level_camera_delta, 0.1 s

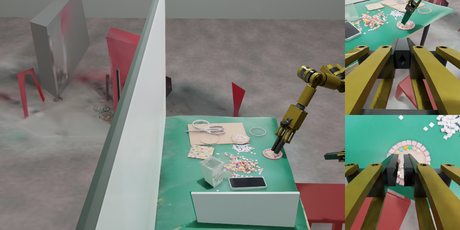R 490 1081 1740, -42 89 -16, -38 -1 92, 9. L 668 1001 1555, -63 48 61, 69 0 72, 0. Camera 1117, 0 46 89, 100 0 0

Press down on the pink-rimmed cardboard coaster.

R495499515499501497495 L500500500
